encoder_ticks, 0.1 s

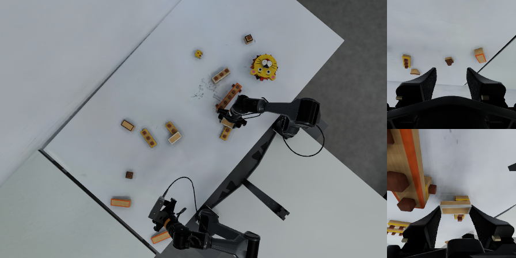R joints 25 91 -49 22 48 87, 219 -118 33, -10 35 -93, -96 -27 0, 63. L joints 31 48 -40 -17 53 28, 213 366 168, 56 10 -82, -18 98 -1, 54. Camera 284 52 1340, 3 -3 -100, -75 -66 0
2333,3080,1495,2299,2599,3040,63,2398,2593,1589,1851,2652,2367,54

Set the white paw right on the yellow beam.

2333,3080,1495,2300,2599,3040,22,2398,2593,1589,1850,2652,2367,55
